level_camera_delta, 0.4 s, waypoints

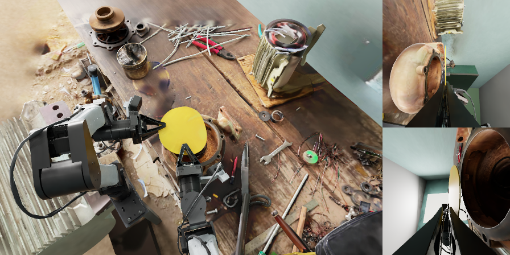R -17 654 254, -13 0 99, -7 100 -1, 13. L -92 662 334, 98 13 17, 13 -99 0, 4. Camera 803, 0 90 44, 100 0 0

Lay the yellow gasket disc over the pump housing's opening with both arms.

R502506492498500500507 L503500496497500498496
